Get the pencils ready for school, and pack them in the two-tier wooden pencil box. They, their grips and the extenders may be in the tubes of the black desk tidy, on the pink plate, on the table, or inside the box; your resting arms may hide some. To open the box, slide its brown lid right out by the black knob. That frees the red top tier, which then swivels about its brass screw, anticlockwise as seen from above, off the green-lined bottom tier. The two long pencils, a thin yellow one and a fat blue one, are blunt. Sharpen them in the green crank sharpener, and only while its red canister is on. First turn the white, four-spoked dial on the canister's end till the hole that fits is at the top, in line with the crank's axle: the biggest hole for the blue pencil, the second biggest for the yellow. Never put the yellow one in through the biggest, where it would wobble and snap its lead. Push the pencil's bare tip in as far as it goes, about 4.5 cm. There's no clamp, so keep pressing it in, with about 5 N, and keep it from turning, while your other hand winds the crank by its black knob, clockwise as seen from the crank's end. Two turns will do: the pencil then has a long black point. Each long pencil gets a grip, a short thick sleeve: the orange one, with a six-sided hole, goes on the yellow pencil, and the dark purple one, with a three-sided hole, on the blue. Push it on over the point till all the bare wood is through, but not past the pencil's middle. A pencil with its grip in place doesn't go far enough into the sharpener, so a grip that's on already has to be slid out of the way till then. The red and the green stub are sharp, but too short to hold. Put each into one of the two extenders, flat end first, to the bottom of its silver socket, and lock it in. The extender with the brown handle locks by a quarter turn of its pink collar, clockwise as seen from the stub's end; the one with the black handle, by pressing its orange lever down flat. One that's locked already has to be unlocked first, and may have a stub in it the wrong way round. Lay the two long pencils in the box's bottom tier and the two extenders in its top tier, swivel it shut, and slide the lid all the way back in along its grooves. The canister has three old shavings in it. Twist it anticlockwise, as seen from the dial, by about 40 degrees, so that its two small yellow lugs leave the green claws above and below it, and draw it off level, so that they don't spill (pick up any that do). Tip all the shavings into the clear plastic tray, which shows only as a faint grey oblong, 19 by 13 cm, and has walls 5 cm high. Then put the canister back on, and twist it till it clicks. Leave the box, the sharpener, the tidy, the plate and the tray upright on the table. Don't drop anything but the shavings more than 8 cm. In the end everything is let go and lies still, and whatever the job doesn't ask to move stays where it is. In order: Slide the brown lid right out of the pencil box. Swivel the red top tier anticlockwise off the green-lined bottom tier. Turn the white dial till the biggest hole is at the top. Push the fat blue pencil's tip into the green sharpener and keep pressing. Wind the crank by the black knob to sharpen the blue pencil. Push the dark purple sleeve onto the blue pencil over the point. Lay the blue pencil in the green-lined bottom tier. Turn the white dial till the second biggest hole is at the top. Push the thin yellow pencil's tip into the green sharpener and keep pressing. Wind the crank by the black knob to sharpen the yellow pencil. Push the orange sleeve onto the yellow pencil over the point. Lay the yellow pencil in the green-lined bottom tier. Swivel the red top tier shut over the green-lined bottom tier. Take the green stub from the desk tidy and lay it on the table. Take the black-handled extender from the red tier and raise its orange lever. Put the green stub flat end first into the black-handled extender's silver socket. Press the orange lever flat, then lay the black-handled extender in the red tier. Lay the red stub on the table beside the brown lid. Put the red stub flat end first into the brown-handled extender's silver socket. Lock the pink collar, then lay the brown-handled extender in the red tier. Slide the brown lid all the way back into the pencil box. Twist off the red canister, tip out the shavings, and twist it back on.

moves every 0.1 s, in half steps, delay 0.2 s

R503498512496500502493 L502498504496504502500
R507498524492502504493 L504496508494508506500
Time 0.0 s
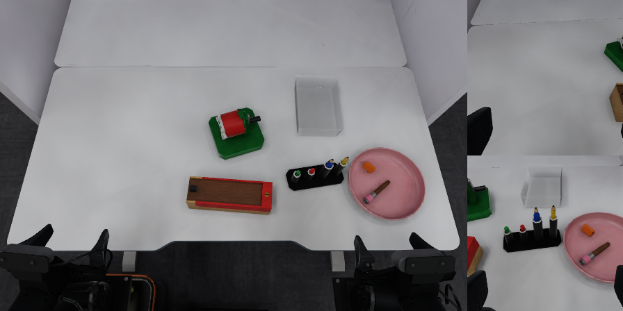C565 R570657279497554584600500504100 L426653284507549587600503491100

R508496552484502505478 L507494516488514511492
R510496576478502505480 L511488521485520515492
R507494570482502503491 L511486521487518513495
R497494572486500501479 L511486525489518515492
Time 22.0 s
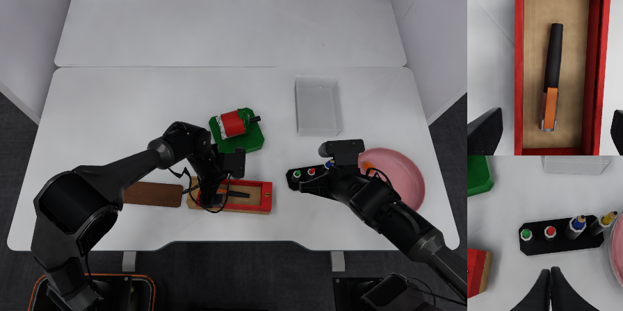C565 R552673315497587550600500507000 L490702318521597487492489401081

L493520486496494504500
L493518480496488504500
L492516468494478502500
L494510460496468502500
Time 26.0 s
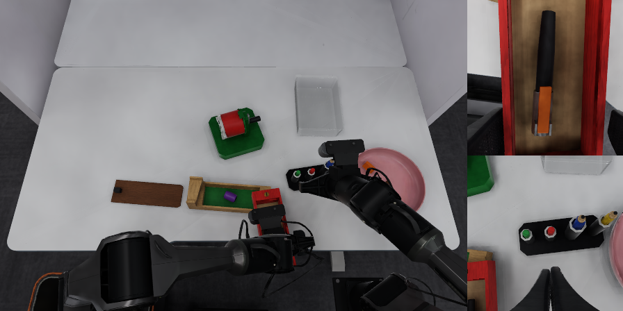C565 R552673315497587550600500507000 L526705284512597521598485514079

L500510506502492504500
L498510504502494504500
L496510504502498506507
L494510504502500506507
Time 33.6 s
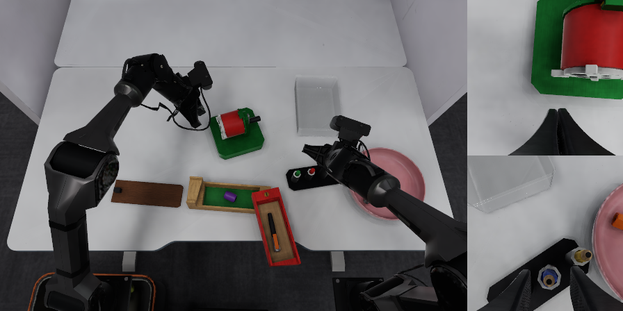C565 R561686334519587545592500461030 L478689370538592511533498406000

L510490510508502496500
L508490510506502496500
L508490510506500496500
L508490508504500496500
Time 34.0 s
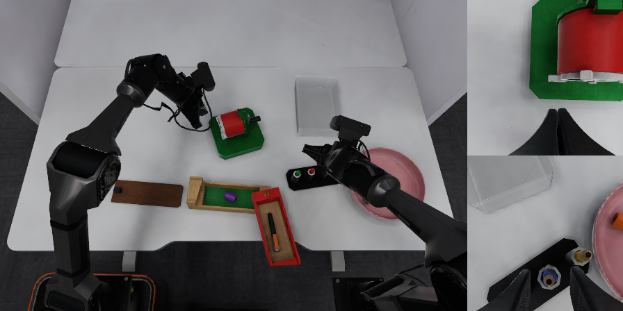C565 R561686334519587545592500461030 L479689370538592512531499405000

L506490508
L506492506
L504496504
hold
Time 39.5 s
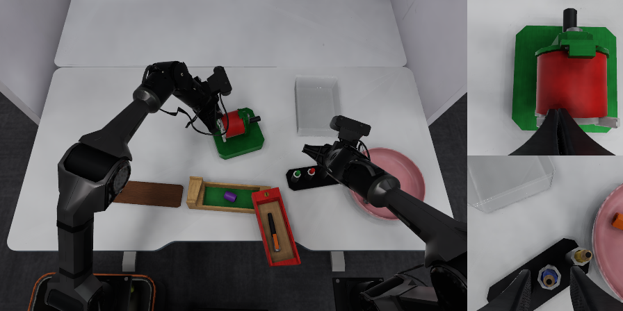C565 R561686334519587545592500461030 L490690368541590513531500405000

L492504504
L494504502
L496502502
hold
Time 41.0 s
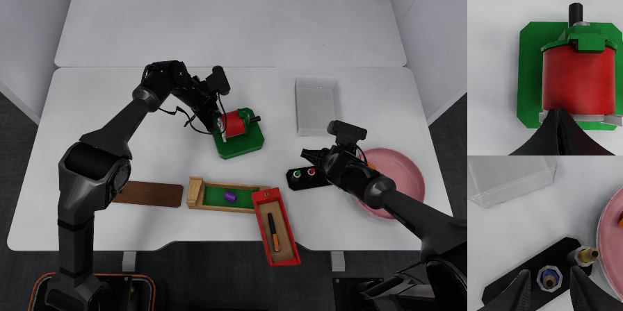C565 R561691334518587546593500464030 L489691369540591513530501405000

R502516502
R502514502
R500512502
R500508502
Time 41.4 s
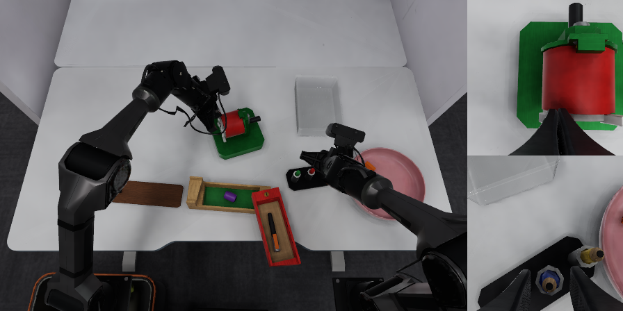C565 R561694334518587546593500464030 L489691369540591513530501405000

R502506500
R502502500500500500470
R502502500500500500470
R502502500500500500485
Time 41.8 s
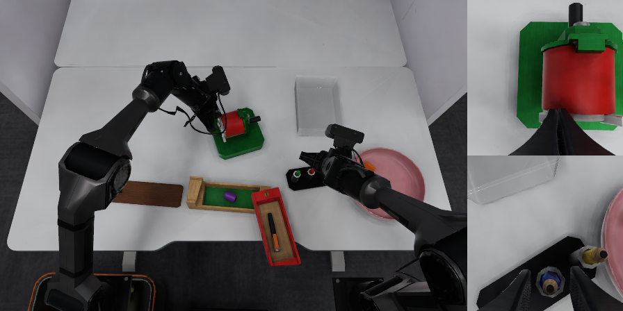C565 R561695334518587547593500464015 L489691369540591513530501405000

R500502500500500500488
R500502500500500500488
R502502500500500500488
hold
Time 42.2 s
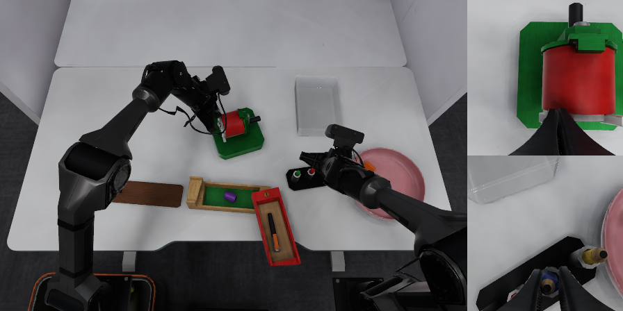C565 R561695334518587547593500464012 L489691369540591513530501405000

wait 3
R500494500 L502496498
R500488498 L502490496
R498466498 L497482488
R498444498 L493472482
R496418502 L483470475
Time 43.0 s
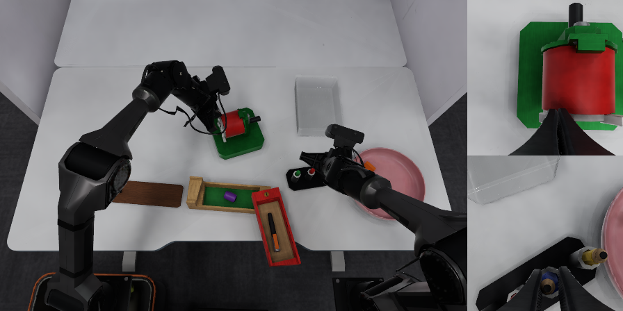C565 R561695334517587546594500465012 L489691369540591513530501405000

R496408502 L477472471
R494422500 L479480475
R494430500 L483486481
R494436498 L487490487
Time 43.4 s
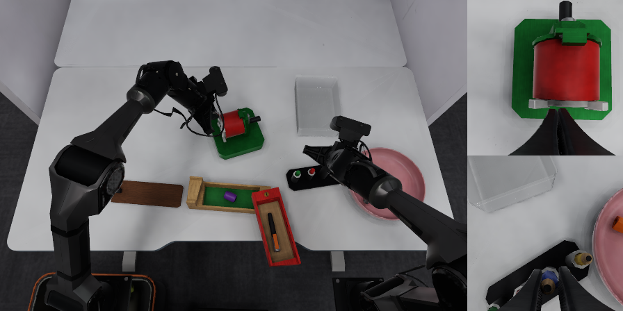C565 R562683334518587546593500463012 L486688365540591513530500405000

R494440498 L492490490
R494446498 L494490494
R492460500 L496488498
R492464500 L500488498
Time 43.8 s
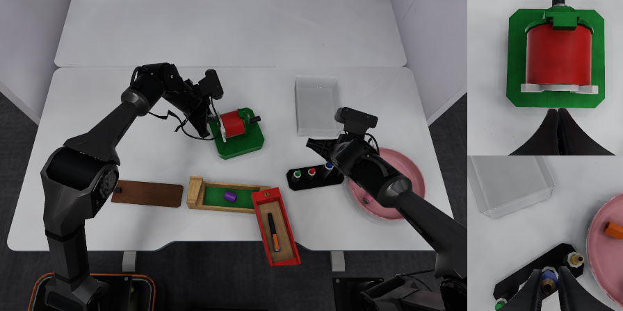C565 R562676334519587546593500463012 L484687363539591512530500405000

R492466500 L500490500
R490464500 L502490500
R490462500 L502490500
R490464500 L502492500
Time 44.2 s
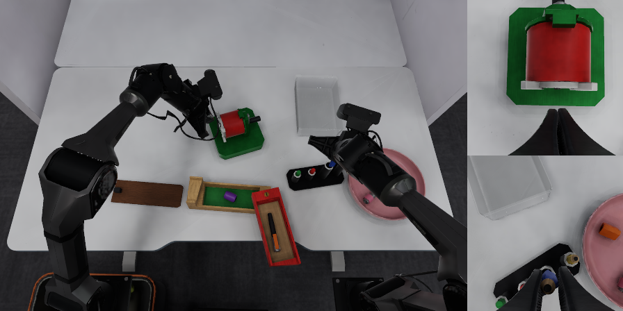C565 R562674334519587545593499463012 L484687363539591512530500405000

R490468500 L500494500
R490470498
R490474498
R490476500
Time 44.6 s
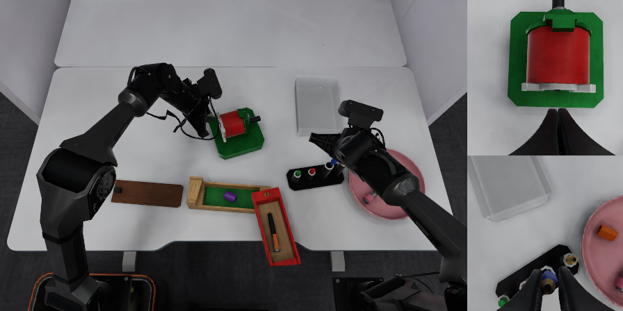C565 R562671334520587545593498463012 L484686363540591513530501405000

R490480500
R490480500
R490480500
R490482500
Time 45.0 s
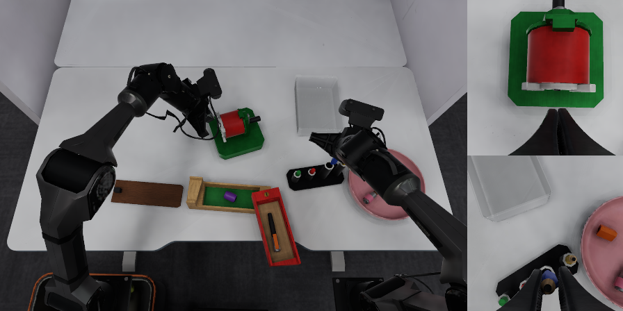C565 R562671334520587545593498463012 L484686363540591513530500405000

R492484500
R494490500
R498496498
hold
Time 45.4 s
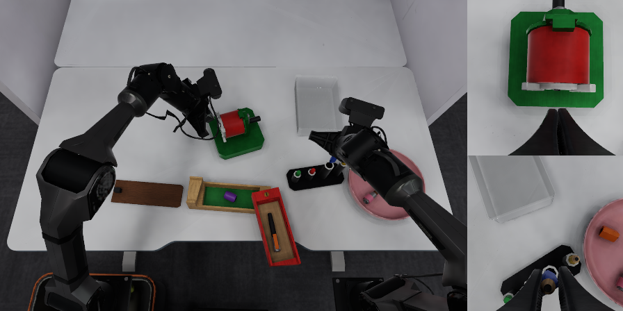C565 R561668334518587546593500463012 L484686363540591513530500405000

hold
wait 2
R496502504498500504490
R492504506496500510490
R479506515495500520490 L514498493502500494514
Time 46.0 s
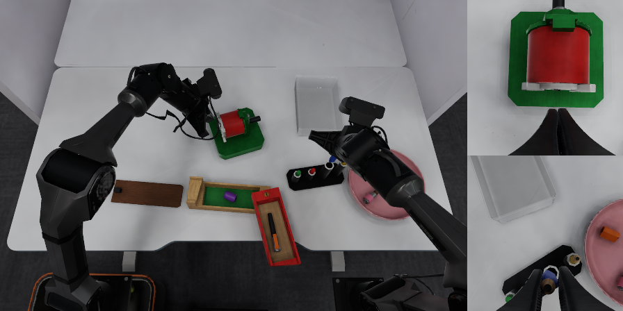C565 R561668334517587546593501464012 L484686363540591513530501405000

R469510526493500530490 L525494487502502490507
R459512532492500536490 L551488476503504478507
R456514534490500539490 L571480469503506470500
R465512528493500528490 L565482471503506474500
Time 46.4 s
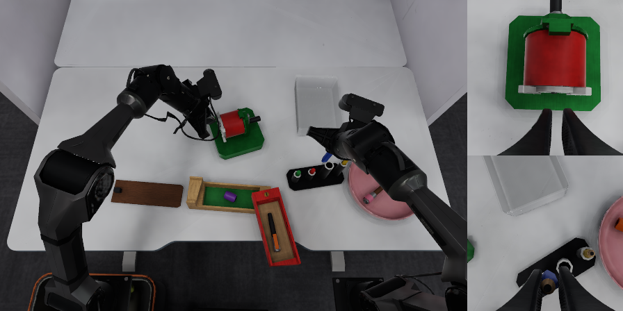C565 R557669336505590542592512463012 L486685361545588514531499405007

R467510528493500528490 L569480469503508472510
R467510530493502530490 L574480464504508468510
R471508529493502528490 L570482465505508470505
R467510530493502530490 L576478462504508468510
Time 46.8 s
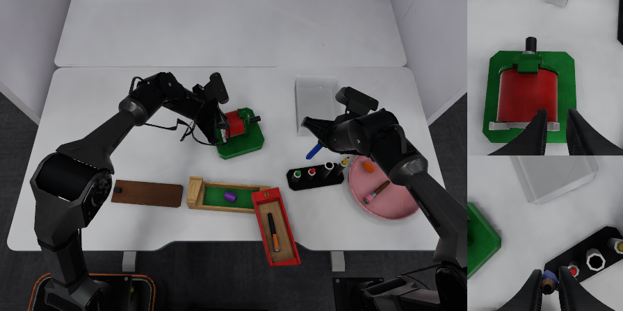C565 R551670339489592537589525462012 L497682356559579514528496404019

R467510530493502530490 L580476460502510466509
R471510527495502528490 L574476464502508468505
R471508527495502528490 L576478464502508468505
R473508527495502526490 L574482464503508470505
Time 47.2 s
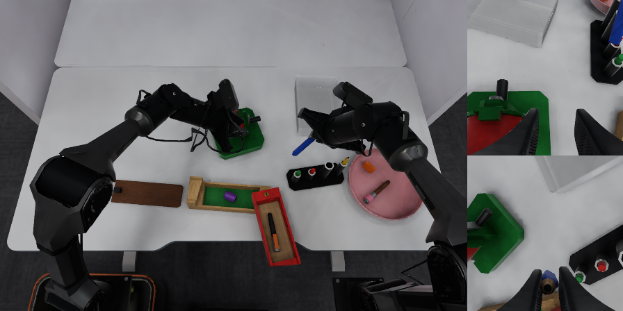C565 R545671342474591533584538460012 L509679351574567512523493403028

R475508527495502524490 L568484467503508474500
R485506521497502516490 L547492476501506482500
R491506514497502512490 L541504482499504488500
R495506512496502508490 L537514486498504492500
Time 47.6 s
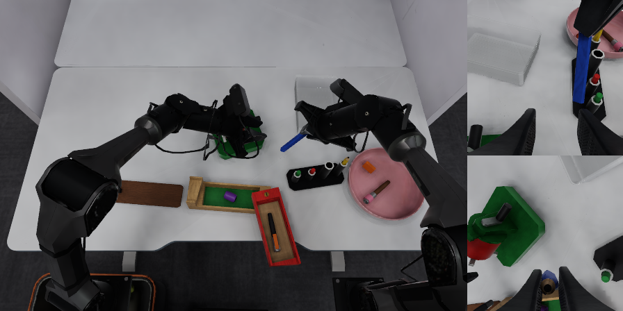C565 R541672345463588531578547459012 L519674347583554513519493402032

R496506510496502508490 L537520486498504494500
R498506508496502506490 L535518488498504494500
R500506508498502506490 L532514490498504496500
R500506506 L528510493
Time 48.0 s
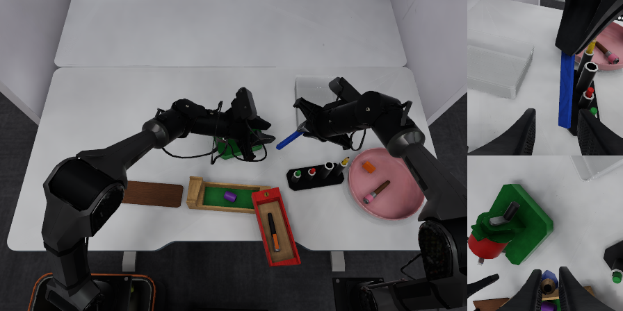C565 R540672346459586530576550459012 L523676346585551512519492402032

R500506506 L526508493
R502506506 L526510495
R504508506 L526512495
R504506506 L522512495
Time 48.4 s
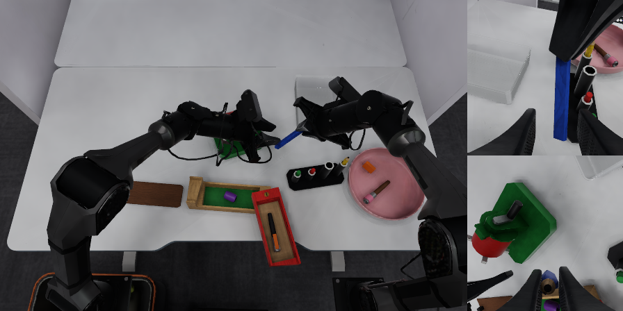C565 R539672347458586530575551459012 L526677346586550512518492402032

R504506506 L518510495
R502506504 L514508495
R502502504 L512506495
L512506493
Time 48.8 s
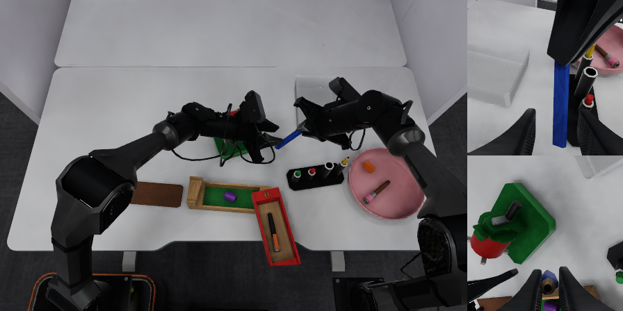C565 R540673347458586529575551458012 L527678346586550512518492402032

L512506493
L508504494
L506502496
hold
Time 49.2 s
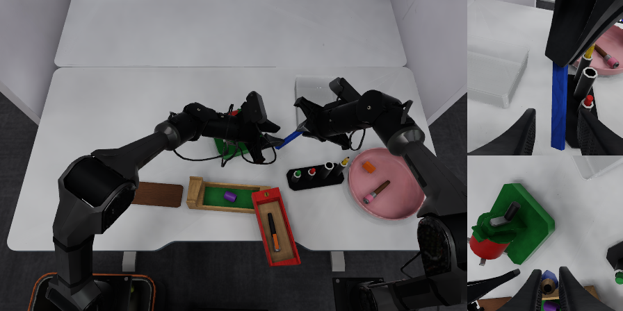C565 R540673347458586529575551458012 L529678345586550511517492402032

hold
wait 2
L506502500500500498500
L510506500
L518510501
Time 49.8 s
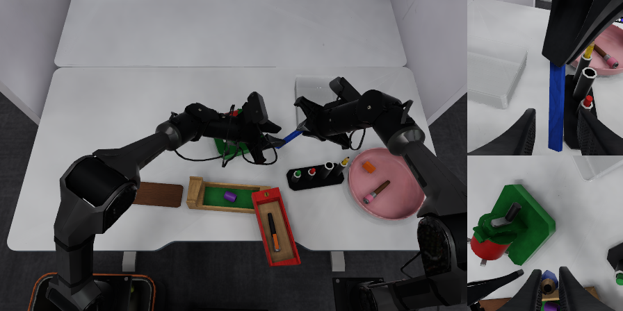C565 R540673347458586529575551458012 L529678345586550511517492402032

L522512503502498500500
L522512505
L514510505
L510508508
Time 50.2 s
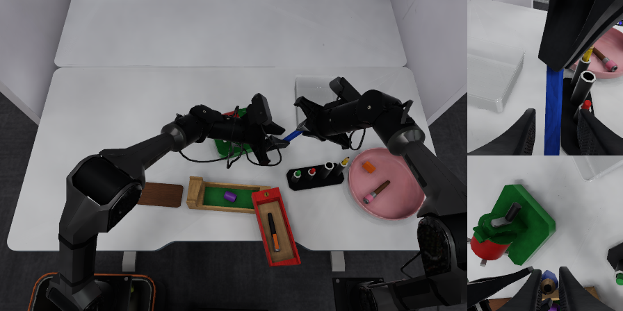C565 R540673347458586529575551458012 L533680345586549510517490402032

L510508508
L512508507
L510508506
L508506506
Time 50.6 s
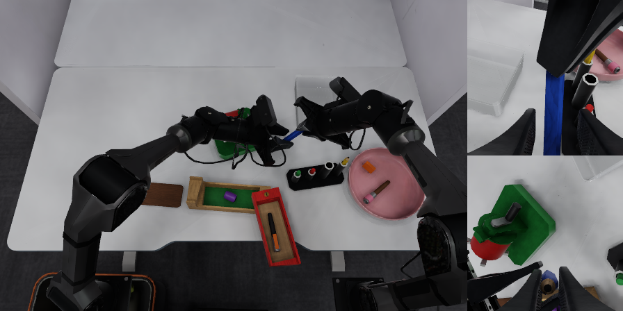C565 R540673347458586529575551458012 L535681345586549511518491402032

L506506508
L504504508
L500502506
L498502504504498500468
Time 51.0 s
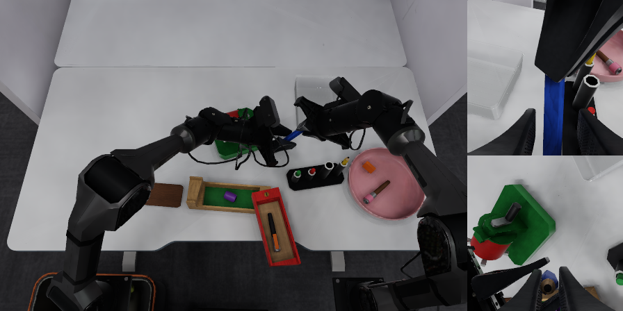C565 R540673347458586529575551458012 L536682345586549511517491402032

L498502504504498500468
L498502504502498500482
L498502500500500500488
L498502498500500500488
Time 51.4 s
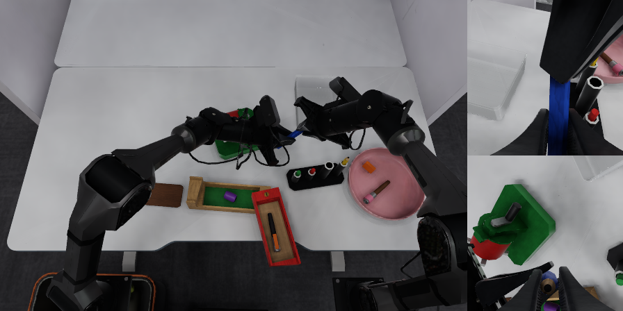C565 R540673347458586530575551458012 L536682346586549512518492402013

L498502498500500500488
hold
hold
hold
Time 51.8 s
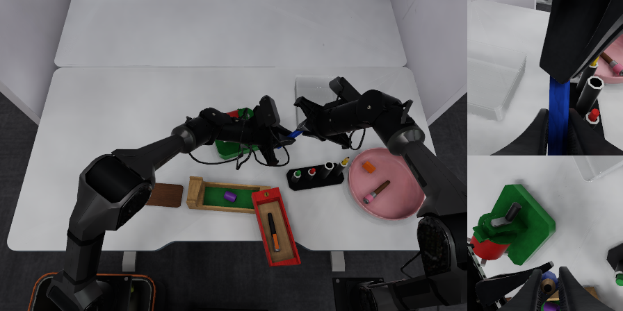C565 R540673347458586529575551458012 L536682346586549512518492402013

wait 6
R500500500500500500514
hold
R500500500500500500496
R500500500500500500490 L502494504
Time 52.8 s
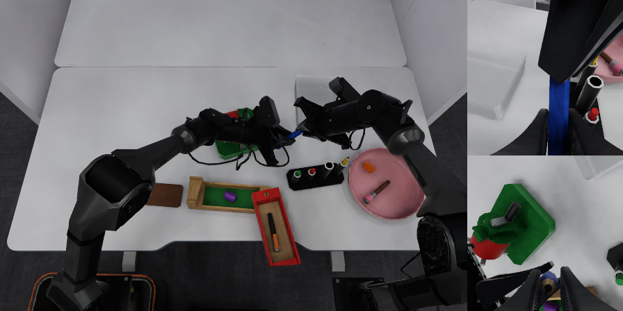C565 R540673347458586529575551457024 L536683346586549512519491402013

L502494504
L504494502
L502494502
L502496502
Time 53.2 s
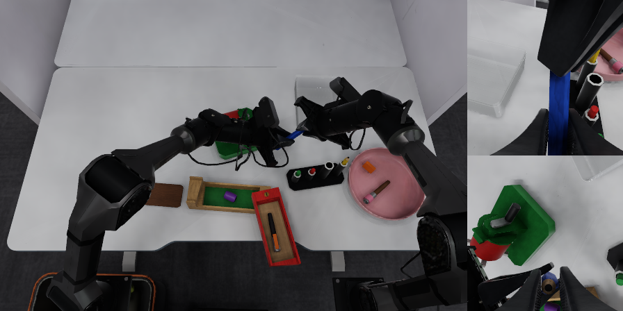C565 R540673347458586529575551457014 L536683346586549512519492402013

R500500500500500500509 L502496502
R500500500500500500509
hold
hold
hold
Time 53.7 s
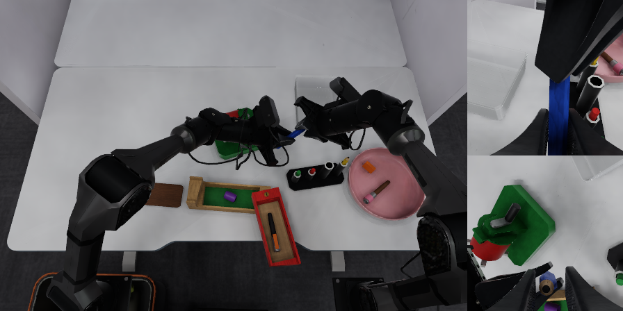C565 R540673347458586529575551457022 L536683346586549512518492402013

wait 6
R504494496
R506486494
R514472489 L490492502500500504490
R519458485 L478484505500498510490
R508472492494506502505 L454468510501496518490
R496490502492512504505 L435450517501494524490
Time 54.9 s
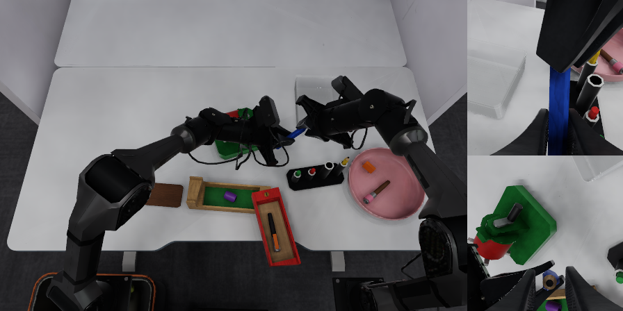C565 R541669347457585530574552457022 L535683346585551511518492402013

R490504504490512504500 L437452521503492520490
R479526517488516507500 L429460523503492524490
R467548528486520511500 L419464524501490528490
R465556532486524511500 L419464528501490526490
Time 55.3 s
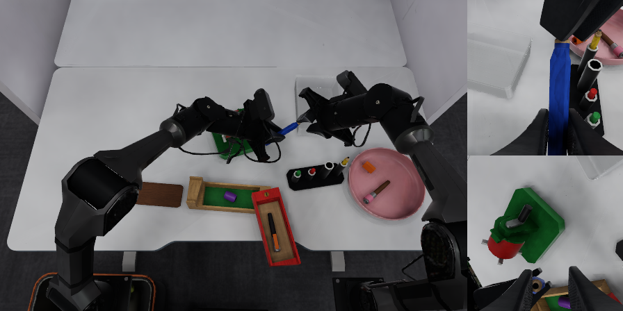C565 R539667348456584531569554451027 L527678346578562512519494402013

R460558538487526513506 L413470528503490528490
R452556540487526515506 L411484524504490532490
R456550536489524513500 L421492520501492530490
R456550538489524513500 L419500520501492530490
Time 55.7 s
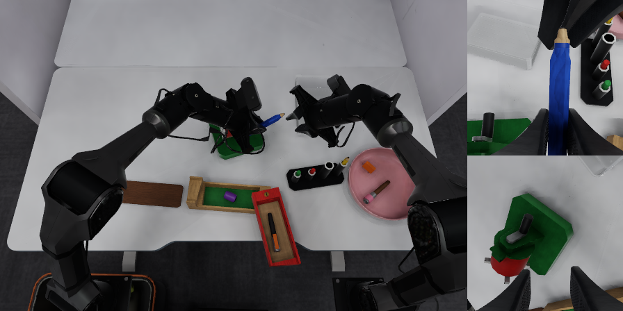C565 R533676355455584531557554438033 L513674350566574515524498403013

R452552540489526515500 L415508522501492530490
R456548538489524513500 L421510522503492528490
R458546536489524513505 L421516522503492528490
R458544534489524513505 L419522522503492528490
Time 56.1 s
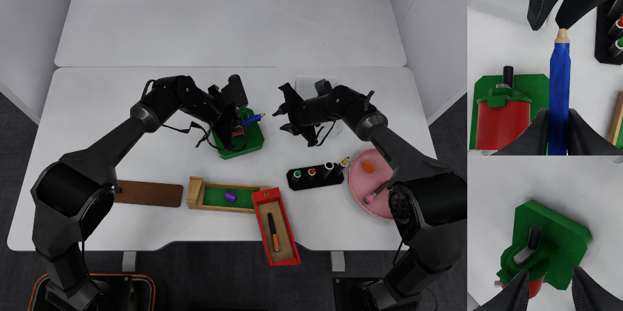C565 R526685361454582533544553428033 L500676352551585515526502403013

R459542532491522512500 L421526522503492528490
R467534524492516508500 L421536522503492528490
R477526517492512506500 L421546518501492528490
R481520513494510504500 L423552516501494526490
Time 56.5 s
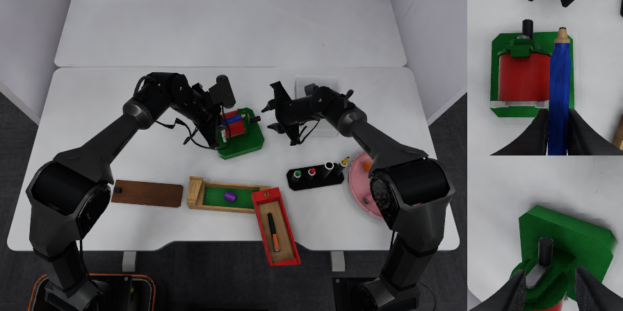C565 R520691367453581534531552420038 L489680355536592517528507404013

R486514507496506504500 L447540513501494518490
R492510502 L455542512501496514490
R494506498 L461544514501496514490
R496504498 L463544514503496512490
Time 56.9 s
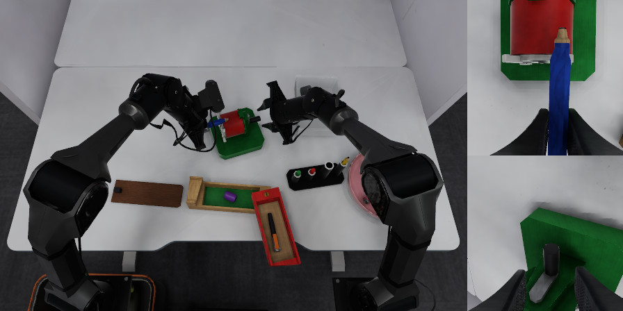C565 R518693369452581535526551418038 L479686356525595518529510405013

R498504498 L467540514503494512490
R496504498 L471534513502496510490
R498504498 L477528513502496506490
R498504498 L481524511502496504490
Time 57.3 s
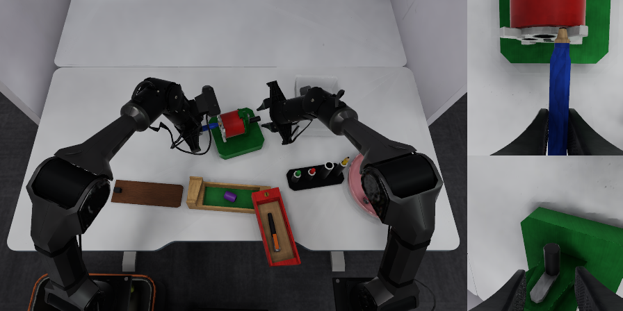C565 R518693369452581535526551418038 L474692356518597517529512405013

L482522511502496504490
L482522511
L482524511502498504490
L482524509502498504490
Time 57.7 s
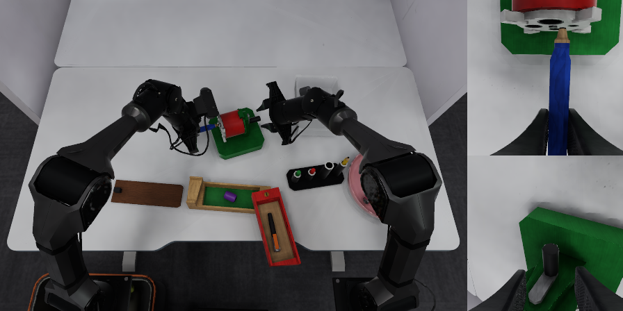C565 R518694369452581534526550418038 L472694357516597517529512405013

L484518509
L488514507
L492510506
L492508506
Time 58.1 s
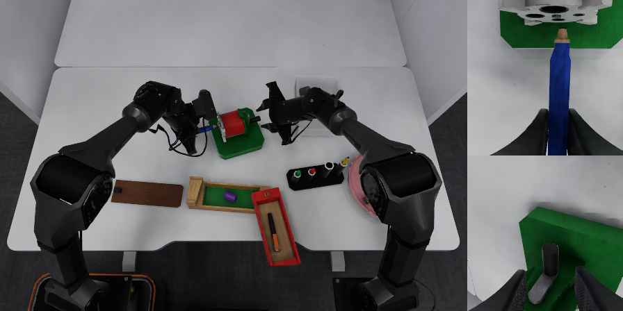C565 R518694369452581534526551418038 L471696357514598517529513405013

L492508506
L494508506
L494506506
L496504504
L498502502
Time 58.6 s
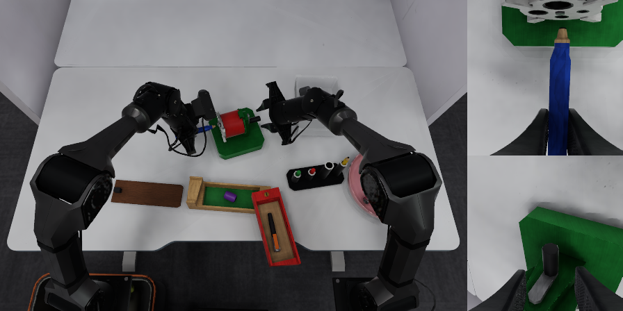C565 R518694369452581534526551418038 L470697358514597518530513405013

hold
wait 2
R496506502 L504502500
R494512504 L508500500
R488522511 L514500503
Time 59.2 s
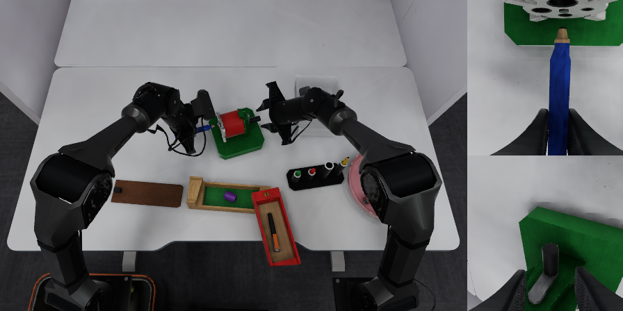C565 R518694369452581534527550418038 L470697358514597518530514406013

R485526515 L516498505500500502490
R487522515 L520494505
R489518515 L522494501
R489514513 L520494499
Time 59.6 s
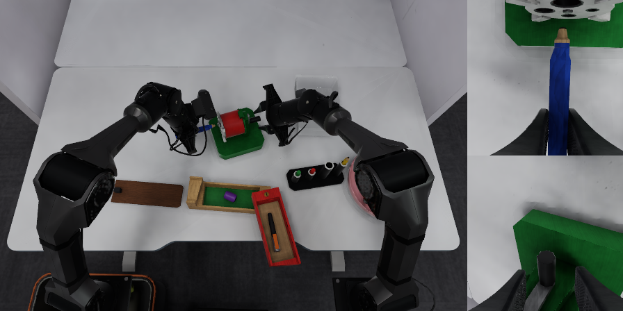C565 R516699370452581533527550417038 L471698359513597519531514406013

R491510512 L518494499
R492508510 L516494499
R494506510 L520494501
R494504508 L522494501
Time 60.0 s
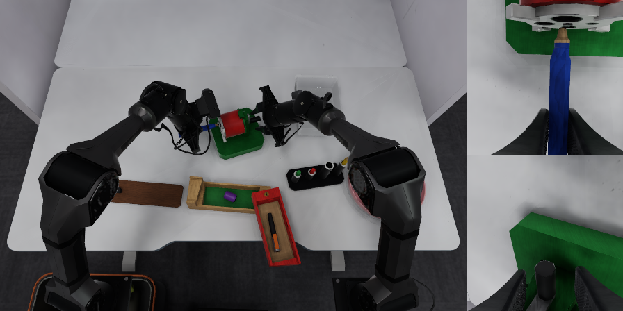C565 R514702371452581533527550417038 L473698360512597519531514406013

R496502506 L520494499
R498498506 L516494497
R498496506 L514494497
R500496506 L512494497
